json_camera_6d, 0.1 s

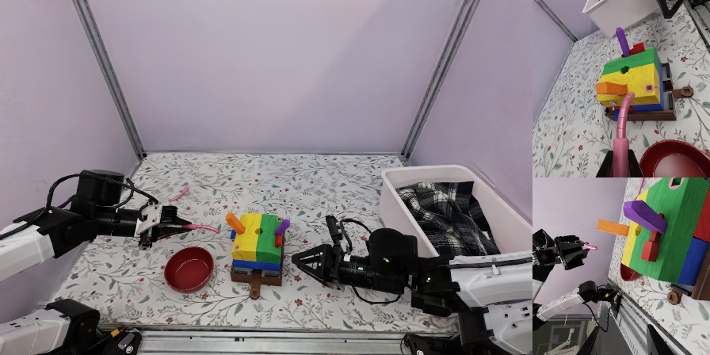R 73 181 539, -90 -1 44, 37 55 75, 39. L -187 114 583, 86 17 48, 4 92 -40, 13. Camera 649, -1 -77 -64
{"right": {"position": [0.073, 0.181, 0.539], "rotation": [0.251, -0.833, 0.494, 0.367, 0.554, 0.748], "gripper": 0.039}, "left": {"position": [-0.187, 0.114, 0.583], "rotation": [0.511, -0.362, -0.780, 0.042, 0.917, -0.398], "gripper": 0.013}}

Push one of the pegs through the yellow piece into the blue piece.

{"right": {"position": [0.075, 0.176, 0.539], "rotation": [0.271, -0.832, 0.484, 0.357, 0.554, 0.753], "gripper": 0.040}, "left": {"position": [-0.179, 0.126, 0.588], "rotation": [0.460, -0.342, -0.819, 0.023, 0.927, -0.374], "gripper": 0.000}}
